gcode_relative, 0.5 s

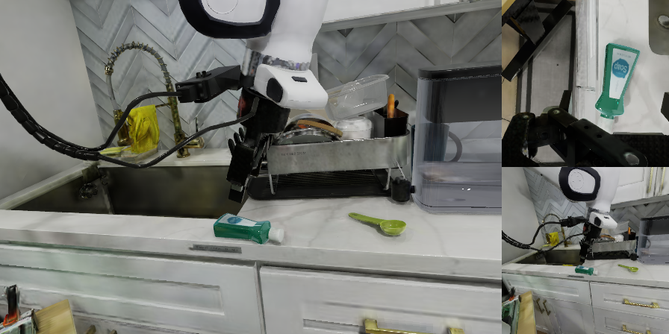R 441 -91 112, -16 33 -93, 80 60 8, 87. Camera 188 -498 306, 52 79 -32, 81 -58 -11

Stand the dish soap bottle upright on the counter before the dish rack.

G91 G1 X7.9 Y-4.2 Z-19.3 A2.9 B5.0 C-7.0 S87.4
